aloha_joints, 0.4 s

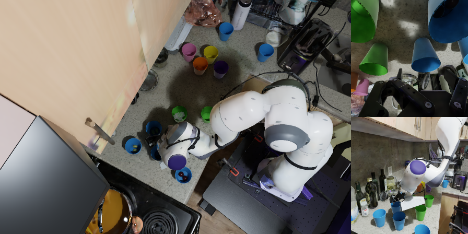R joints -12 21 37 -133 -87 141 125, 535 188 123, 51 -27 -82, 48 88 1, 87. Camera 285 389 1424, 17 -22 -96, -79 -61 0
[-0.209, 0.365, 0.653, -2.314, -1.512, 2.468, 2.180, 0.99]

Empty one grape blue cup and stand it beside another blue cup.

[-0.162, 0.436, 0.651, -2.255, -1.505, 2.401, 2.191, 1.00]
